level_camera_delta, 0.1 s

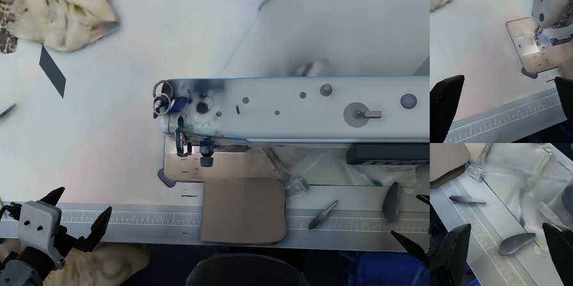R 229 734 -7, -61 63 47, 62 1 79, 63. L -281 691 15, 33 59 73, 93 -6 -37, 82. Camera 861, -10 98 15, 99 10 0

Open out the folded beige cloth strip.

R466517496499486498494
